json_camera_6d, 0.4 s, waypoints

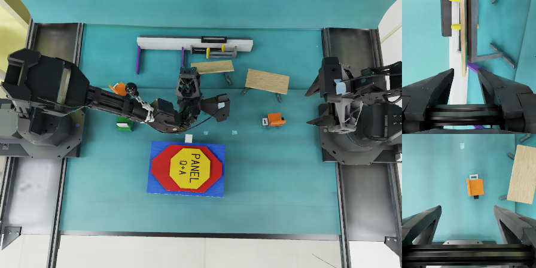R 271 -64 680, -48 18 86, 3 -97 22, 66. L -19 -174 834, 17 -71 68, 4 69 72, 29. Camera 869, 0 -22 -97
{"right": {"position": [0.271, -0.064, 0.680], "rotation": [-0.878, -0.133, -0.460, 0.030, -0.974, 0.223], "gripper": 0.066}, "left": {"position": [-0.019, -0.174, 0.834], "rotation": [0.985, 0.092, -0.147, 0.043, 0.694, 0.718], "gripper": 0.029}}

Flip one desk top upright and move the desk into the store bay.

{"right": {"position": [0.271, -0.064, 0.680], "rotation": [-0.877, -0.133, -0.461, 0.030, -0.974, 0.223], "gripper": 0.066}, "left": {"position": [-0.014, -0.187, 0.845], "rotation": [0.982, 0.098, -0.160, 0.046, 0.702, 0.711], "gripper": 0.030}}
